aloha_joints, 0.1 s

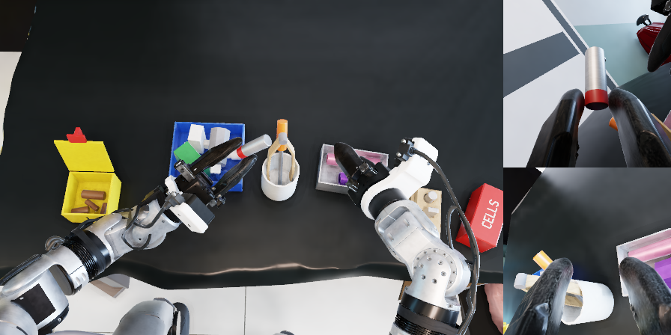R joints -30 -31 -8 8 82 58 -18, 387 -138 130, 75 45 -49, 1 -74 -68, 34. L joints -28 25 -42 32 14 -46 24, 335 14 173, 68 -64 34, -36 -71 -61, 17. Camera 91 -61 740, 37 9 -92, 24 -97 0
[-0.486, 0.431, -0.740, 0.567, 0.236, -0.811, 0.418, 0.24, -0.519, -0.539, -0.145, 0.143, 1.426, 1.017, -0.322, 0.49]

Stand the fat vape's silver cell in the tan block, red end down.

[-0.486, 0.431, -0.740, 0.567, 0.236, -0.811, 0.418, 0.03, -0.498, -0.603, -0.090, 0.123, 1.358, 1.013, -0.054, 0.48]
